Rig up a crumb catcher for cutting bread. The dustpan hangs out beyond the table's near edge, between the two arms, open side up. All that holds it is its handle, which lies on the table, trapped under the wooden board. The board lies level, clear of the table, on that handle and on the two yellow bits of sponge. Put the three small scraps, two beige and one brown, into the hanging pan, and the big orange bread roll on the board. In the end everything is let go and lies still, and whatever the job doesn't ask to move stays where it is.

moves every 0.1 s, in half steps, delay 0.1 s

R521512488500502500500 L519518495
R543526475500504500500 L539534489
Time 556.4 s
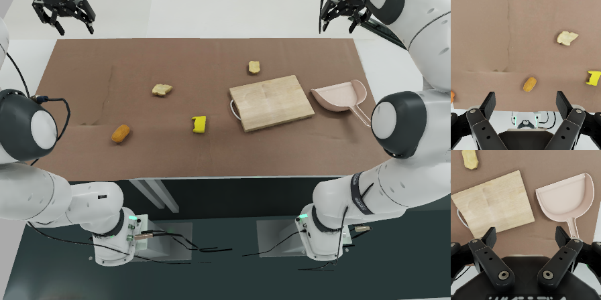C564 R597646430498600502600502495088e600596311 L386641415501600498600499507087e397596302

R577546458500510500500 L571562480
R604560440502512499500 L595582469
R625572419502516499500 L616600455502500501500
R636578406504518499500 L626608444
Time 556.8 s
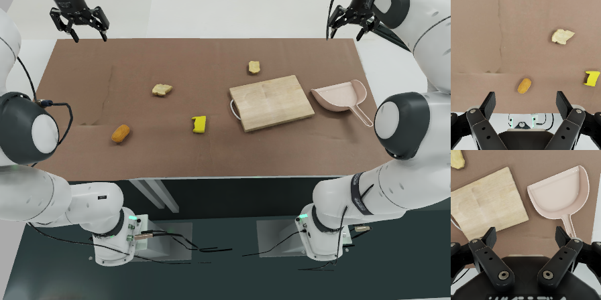C564 R608653427498600500599502489088e601596308 L396650416502600496600499505087e398596301

R638580399503522497500 L628612437504502501500
R635582398503524497500 L627612435
R633582398503524495500 L621612437506500500500
R633582403503526495500 L620612437506500500500
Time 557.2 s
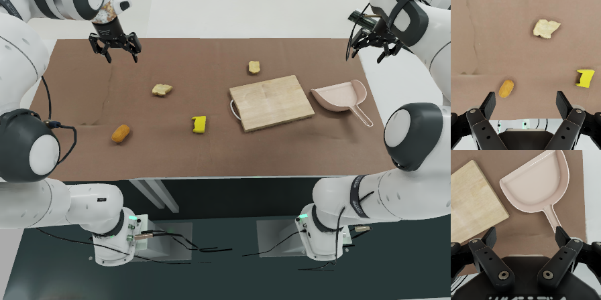C564 R630665415497600499597502475088e602595299 L417667410501600496600499502087e401596295

R631582405503526495500 L618612440506500500500
R632582407503528497500 L617610442
R630580409503528497500 L617608444506500500500
R631580411503530495500 L616608449
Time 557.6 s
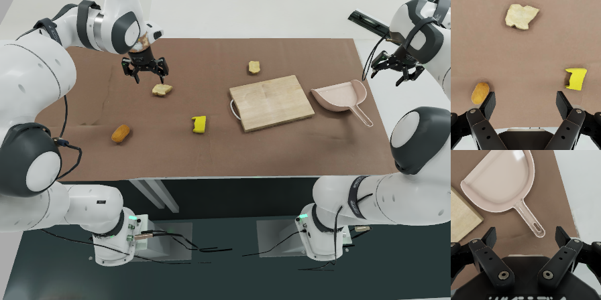C564 R651678402498600500591502459088e604595294 L436685403501600498600499501087e403596292

R631578411503530495500 L619610452504500499500
R632578415501530496500 L621612458502500499500
R633582417499528496500 L620616462
R636586422499528496500 L619616467502500499500
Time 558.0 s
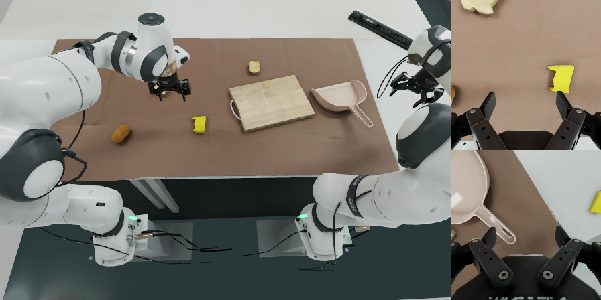C564 R672690389498600501582502443088e606595294 L455702395501600500600499499087e406596295

R639590426497526497500 L603606473
R642592427497524497500 L587594478
R638594430497522497500 L563570487502502501500
R635594435498522499500 L544552494
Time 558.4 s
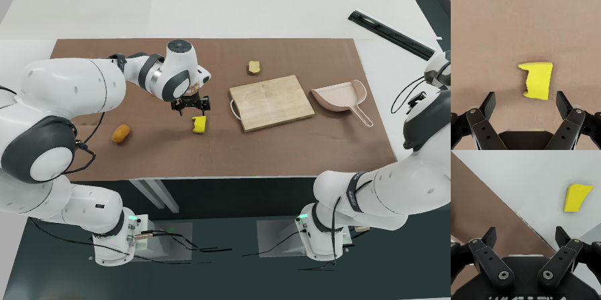C564 R693703376500600500572500431088e611595299 L472717390502600499600498498087e409598304

R618588448500518500500 L527532499
R606580462501516502500 L518518503
R581564479502510501500 L510506506
R562550491502506499500 L506500507
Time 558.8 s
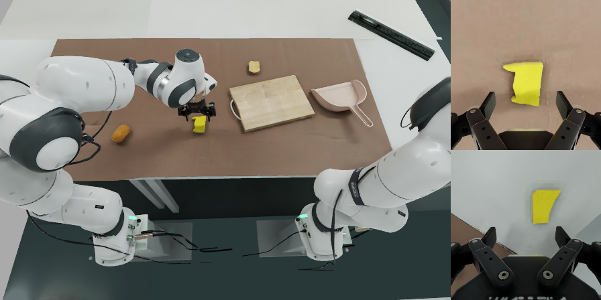C564 R709717365500600498565499424088e618598309 L476723388502600499600498498087e410599309

R542534501 L504498507
R528520505 L504498507
R519508507 L504498507
R514500506 L505498505
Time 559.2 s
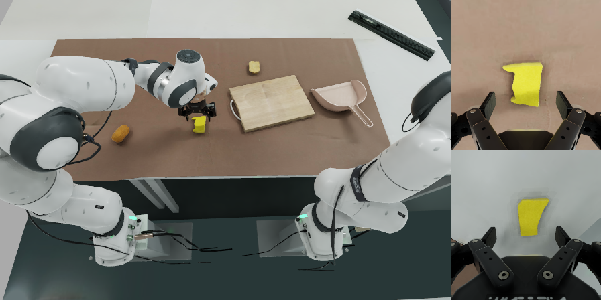C564 R715723363501600497563497422088e623600314 L476724389502600499600498498087e410599310

R512498507 L503500503
R510498507
R510498507
R510498507
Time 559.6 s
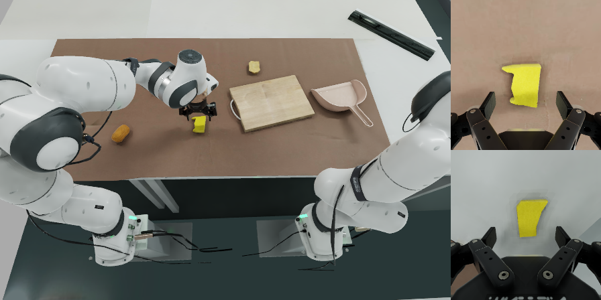C564 R715723363501600497563497422088e623600315 L477723389501600501600499498087e410599310

R510500506
R507502504
R505504503
hold
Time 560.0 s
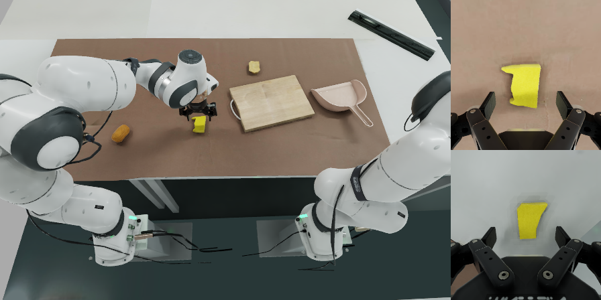C564 R716722364501600499563499423088e623601315 L477724389501600500600499498087e410599310

hold
hold
hold
hold
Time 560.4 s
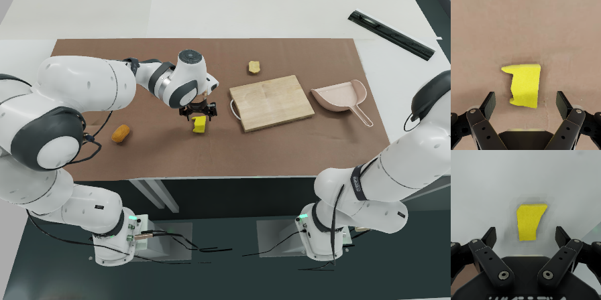C564 R717723364501600499563499423088e624601316 L477724389501600500600499498087e410599310

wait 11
R496518501 L500518500
R496540501 L500536500
R496552501 L500548500
R496562499 L499554496
R498552499 L499546496
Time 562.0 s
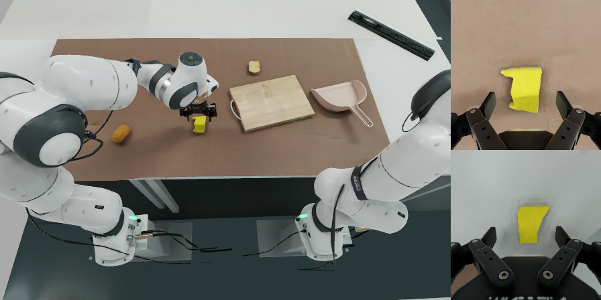C564 R717726364500600500563500422088e624602317 L477727390501600501600499498087e411600312

R498540499 L499534496
R498524499 L499520496
R498514499 L498510494
R496510499 L498506494
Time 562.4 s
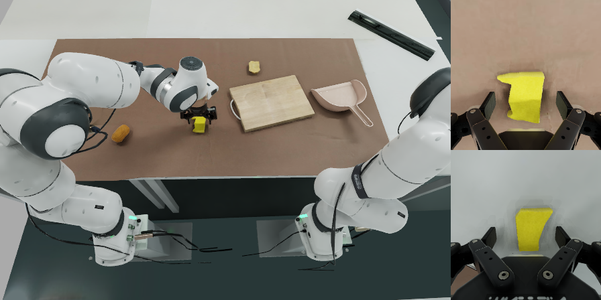C564 R717731364500600499563499422088e626603320 L477731390501600500600499498087e411601316

R496508499 L498504494
R496508499 L498504494
R498506499 L498504494
R499504498 L498504494
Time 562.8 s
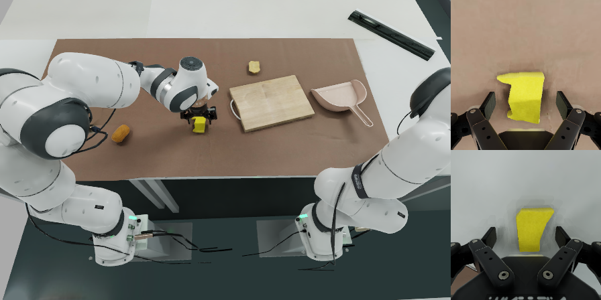C564 R716732364501600499563499423088e626603320 L477731390501600500600499498087e411601316

L498504494
L499502496
hold
hold
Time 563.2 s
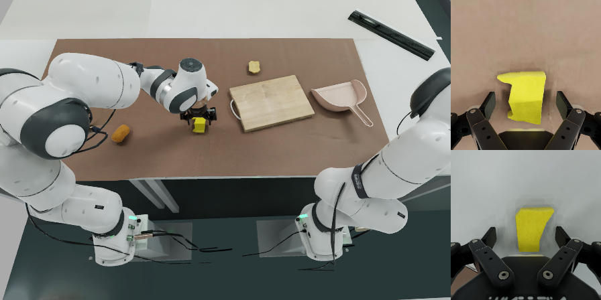C564 R716732364501600499563499423088e626603320 L477732390501600500600499498087e411601316

hold
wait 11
R501500502500502500460 L500496500501500502460
R501500502500502500460 L500498500499500502460
R501500502500502500460 L499498498498500501460
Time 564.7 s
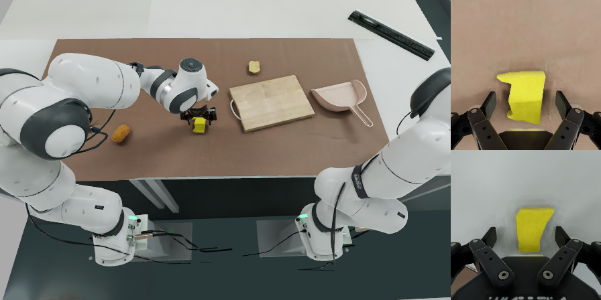C564 R716732364500600499563499423079e626603320 L477732390501600501600499498077e411601316

R501500502500502500460 L499498498498500501460
R501500502500502500460 L499500498498500501460
R500500500500500500460 L499500498498500501460
R500500500500500500466 L499500498498500501460
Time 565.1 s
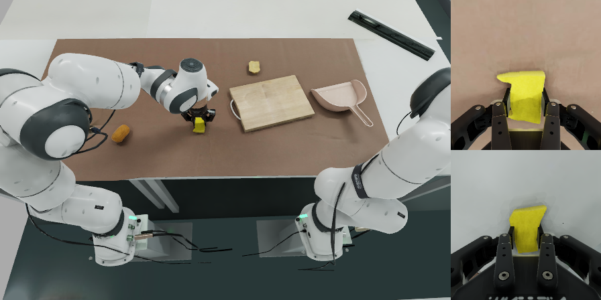C564 R716732364500600500563499422033e626603320 L477732390501600501600499498044e411601316

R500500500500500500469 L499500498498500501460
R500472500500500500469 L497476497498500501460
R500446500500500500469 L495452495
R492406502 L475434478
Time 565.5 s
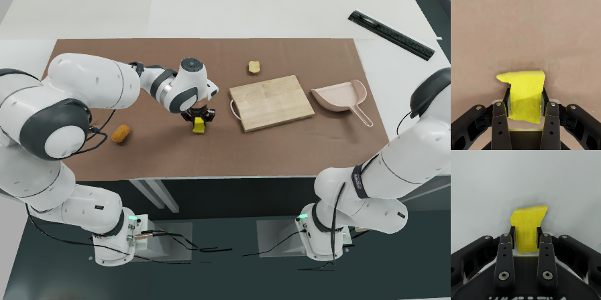C564 R717732365501600500563499422032e626603319 L476731389500600500600500498044e411601314

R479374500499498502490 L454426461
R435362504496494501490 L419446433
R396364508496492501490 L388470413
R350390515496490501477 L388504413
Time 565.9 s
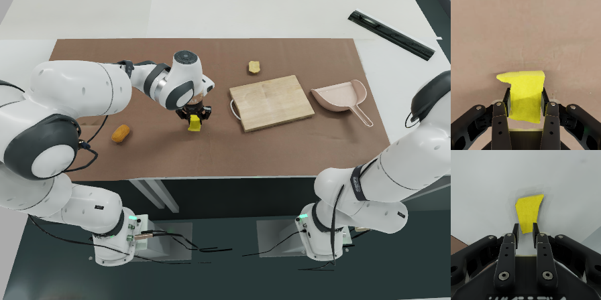C564 R715718368500600501565501424020e622600313 L471722384500600498600500499044e409598304

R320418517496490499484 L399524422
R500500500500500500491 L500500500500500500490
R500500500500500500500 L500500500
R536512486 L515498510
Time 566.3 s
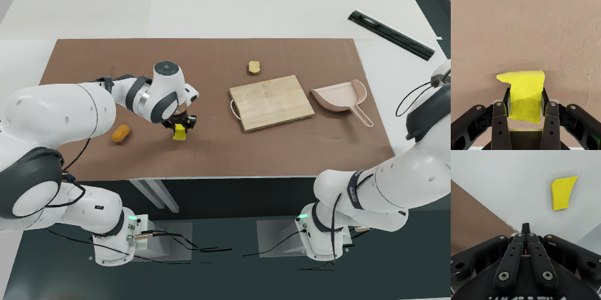C564 R699706374499600503568502426001e613596303 L459722376498600499600502499044e407596289

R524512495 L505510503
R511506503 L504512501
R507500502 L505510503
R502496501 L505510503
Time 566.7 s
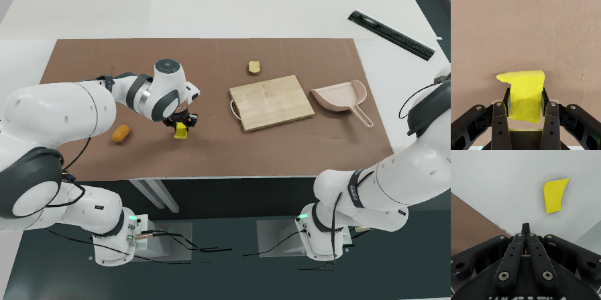C564 R703709373500600501566501425001e615597305 L460721376499600499600501499044e407596289

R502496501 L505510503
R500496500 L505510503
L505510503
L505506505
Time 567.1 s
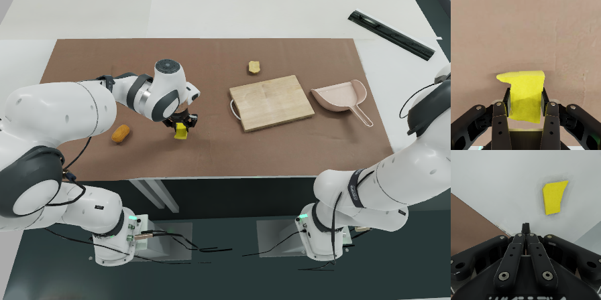C564 R703708373500600502567501426001e615597305 L459722376498600498600502499044e407596290

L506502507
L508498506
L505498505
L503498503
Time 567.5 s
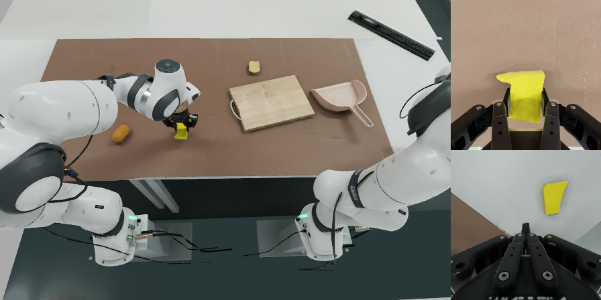C564 R703708373500600502567501426001e615597305 L460722376499600497600501499044e407596291

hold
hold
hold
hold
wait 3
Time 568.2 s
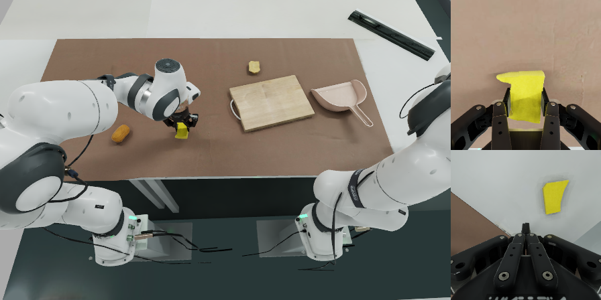C564 R703708373499600501567501426001e615597305 L460722377500600498600500499044e407596291

R522518496500496500540 L486510485
R541538491498490501540 L472518473
R568562485496482499540 L470538473502500499490
R591584483495476495540 L471552477504502499490
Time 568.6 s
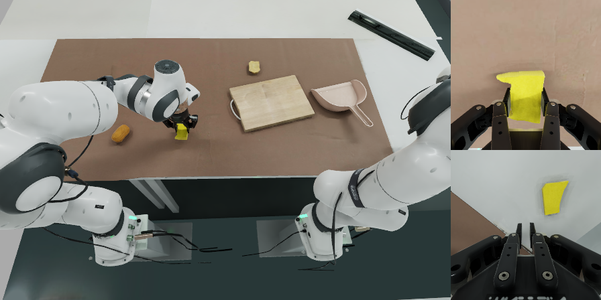C564 R704710372498600502570503428021e616597307 L460724375500600497600500499044e407596291

R592584487494478493540 L477550484
R582576489494484493540 L484544488
R561554495496490495534 L492534492
R546536500499494496521 L496526495
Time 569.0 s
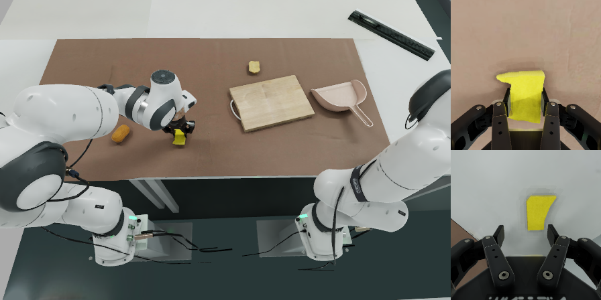C564 R714720369499600499577500436074e622601316 L457730374501600499600499498043e407596292

R530518502501496496508 L496516495
R521510500 L495510495
R516506500 L495508495
R515506500 L495508495
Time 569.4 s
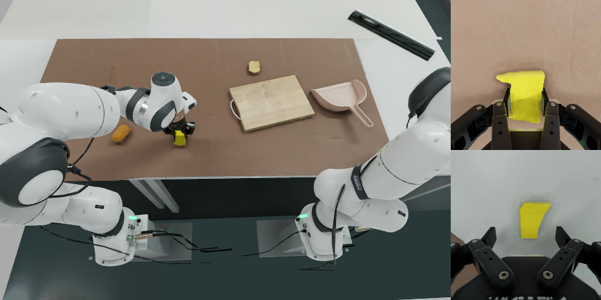C564 R717723369499600498578500438088e625603320 L457732373501600498600499498043e408596294

R514506498 L495508495
R512508499 L495508495
R510508499 L495508495
R504508499 L495508495
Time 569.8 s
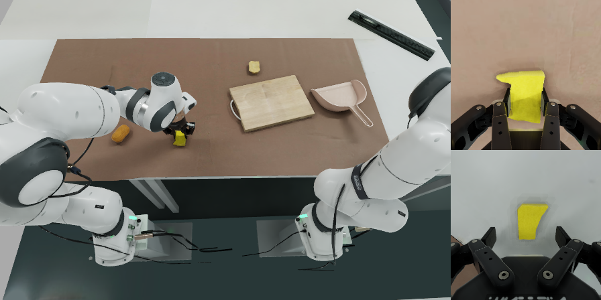C564 R719722369500600499578499438088e625603320 L457732373501600498600498498043e408596294

R500508500 L495508495
R498504501 L495508495
L495508495
L495508495
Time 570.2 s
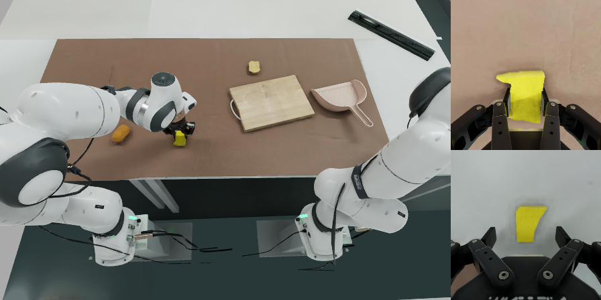C564 R719724369501600499578499438088e626603320 L457732373501600498600498498043e408596294

L495508495
L495508495
R490518494501502502500 L495508495501500502540
R483536492 L495506495501500502540
R485548492 L495478497501500502540
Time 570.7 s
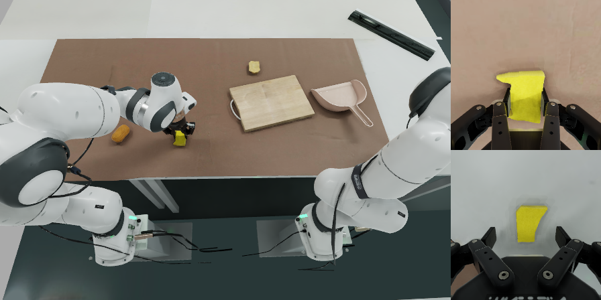C564 R719724369500600499578499438088e626603320 L457732373501600498600498498047e408596294

R492554494 L496448499501500502536
R498544499 L496426507501500502524
R502532499 L495406512501500502511
R502518501 L492416515
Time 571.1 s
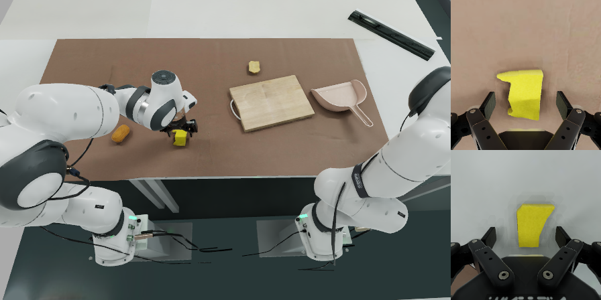C564 R717731368500600499578500437088e627604322 L457729374501600498600499498087e407596292

R502506501 L492432515
L491456507
L492472500
L491478498
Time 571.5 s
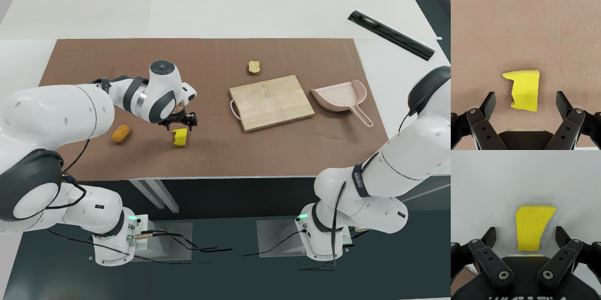C564 R717733368500600499578499437088e627605323 L457722376500600500600500498087e407596288

L493478496
L493478496
L493478496
L495480497
L497484497
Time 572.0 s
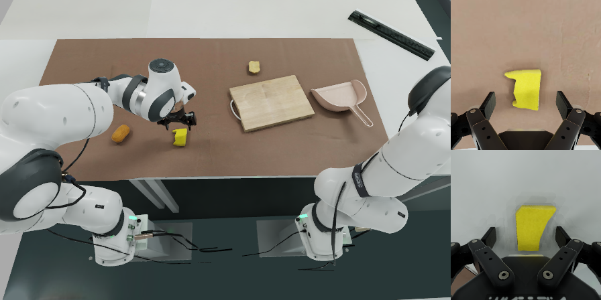C564 R717733368500600499578499437088e628605323 L457721377500600499600500498087e406596288

L501490496
L503496495
L503500495
L503504497
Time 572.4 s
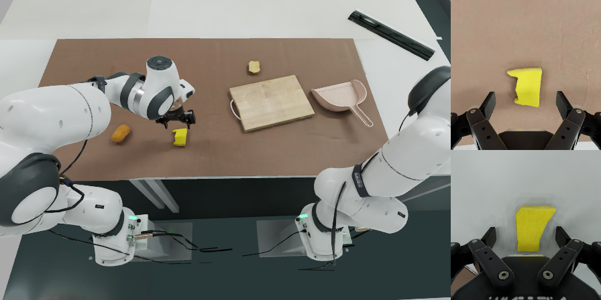C564 R717733368500600499578499437088e628605323 L456719377500600499600500498087e406596286

L503506497
L501506498
L499506498
L499506498
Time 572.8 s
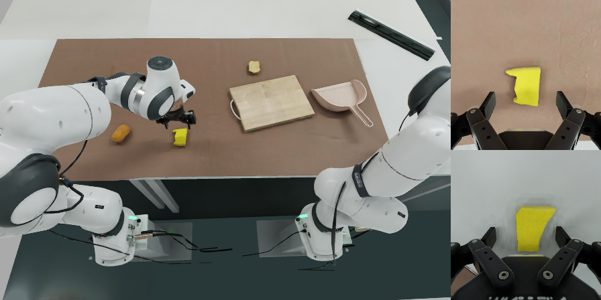C564 R718733368500600499578499437088e628605323 L457719376500600499600499498087e406596286

L500504500
L500504500
hold
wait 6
R498500499500502500460
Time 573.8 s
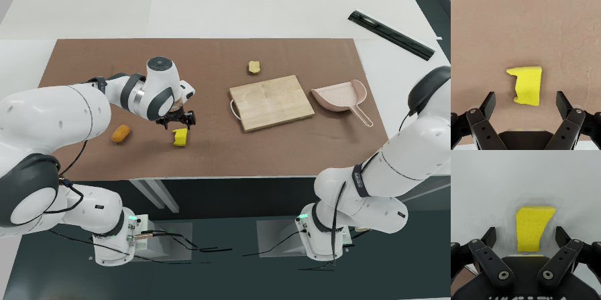C564 R718733368500600499578499437088e628605323 L456719376500600498600500498087e406596286

R498500501500502500460
R498500501500502500460
R498500499500502500460
R498500499500502500460
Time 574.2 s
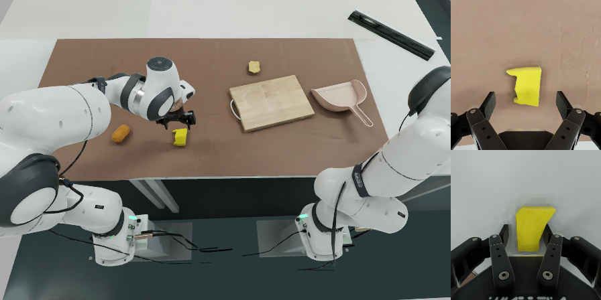C564 R718733369500600499578499437051e628605323 L456719376500600499600499498087e406596286

R498500499500502500460
R498500499500500500466
R498500499500500500470
R498474499500500500470
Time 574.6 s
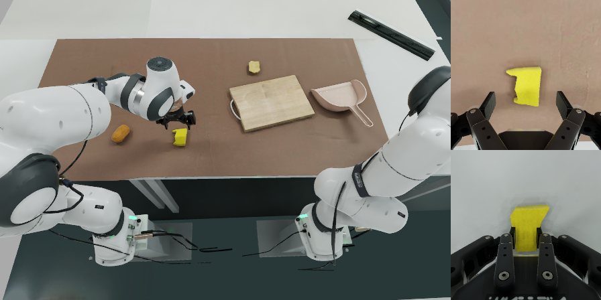C564 R718733369500600499578499437031e627605323 L456719376501600499600499498087e406596286

R498448499500500500470
R490408501
R484374500
R445364503498496499490
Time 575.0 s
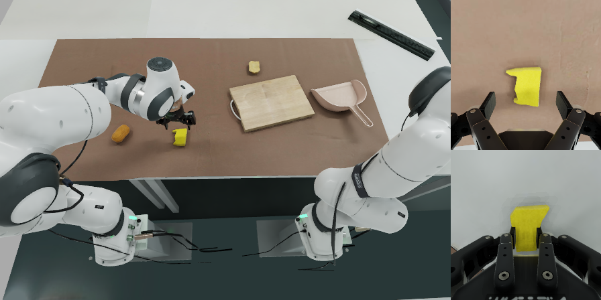C564 R717727370499600500578501437031e626603320 L456719376501600499600499498087e406596286

R408368507497494497490
R363396516496492495490
R331426518496492495490
R313456515496490495490
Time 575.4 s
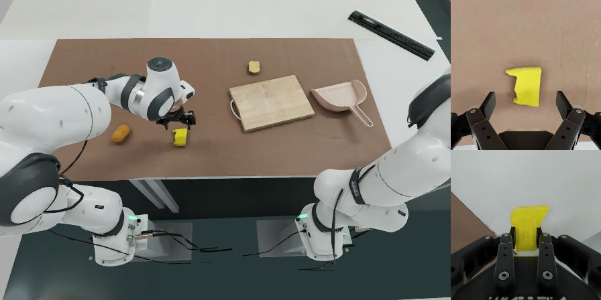C564 R705709374498600500579502439031e617598309 L456719376501600499600499498087e406596286

R308472510498488494490
R312482503498488494490
R315486500498488494490
R318490497498486492490
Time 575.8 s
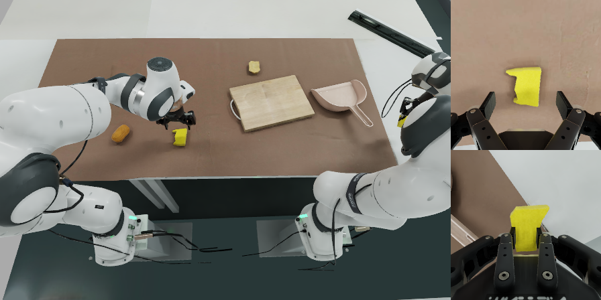C564 R677704379497600500583503444031e607595294 L456719376501600499600499498087e406596286

R321492498500486492490
R322494496500486492490
R324496495500486492490
R324496493500486492490
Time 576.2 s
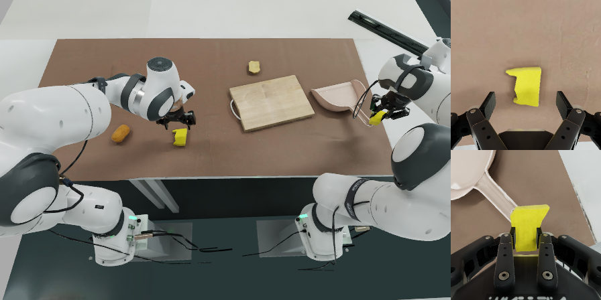C564 R649704382497600499587502450031e600595283 L456719376501600499600499498087e406596286

R322494496502486493490
R320494494503488497490
R320494494504488499490
R321494492504488499490
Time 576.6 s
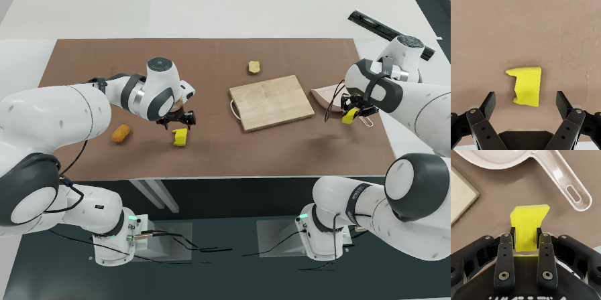C564 R622704383499600498591500458031e597597275 L456719376501600499600499498087e406596286

R321496490504488499490
R322496488504488499490
R324496487504488499490
R325496485504488499490
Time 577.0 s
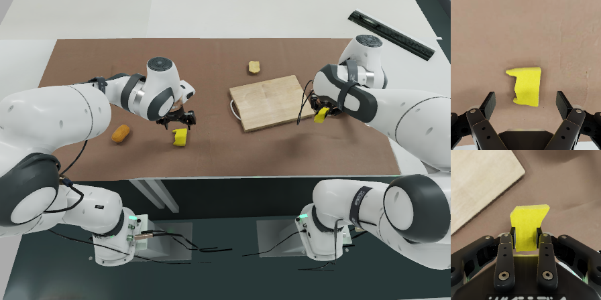C564 R594704384499600498594500465031e596598272 L456719376501600499600499498087e406596286

R326494487504488499490
R325492491504490499490
R322492496504490499490
R319500499502490499490
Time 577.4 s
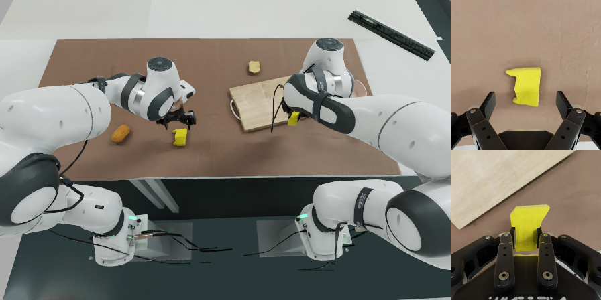C564 R567703380500600499596499472031e595598272 L456719376501600499600499498087e406596286

R316508502500490500490
R314518502499490502490
R311526501499492502490
R313538499499492504490
